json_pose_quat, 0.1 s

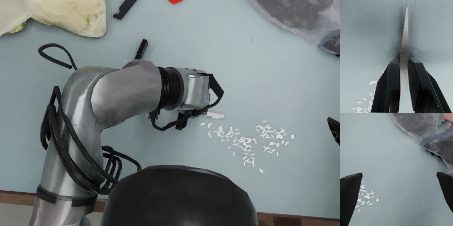R 243 -268 167, 73 34 -60, 42 -91 -1, 82. L 249 -10 12, -1 -10 -100, 100 -7 -1, 9. Camera 112 23 687, 18 2 -98, 12 -99 0
{"right": {"position": [0.243, -0.268, 0.167], "rotation": [0.101, -0.873, -0.192, -0.438], "gripper": 0.082}, "left": {"position": [0.249, -0.010, 0.012], "rotation": [0.030, 0.731, 0.680, -0.038], "gripper": 0.009}}

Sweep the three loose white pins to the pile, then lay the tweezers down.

{"right": {"rotation": [0.100, -0.873, -0.192, -0.438]}, "left": {"position": [0.245, -0.008, 0.013], "rotation": [0.026, 0.719, 0.693, -0.037]}}
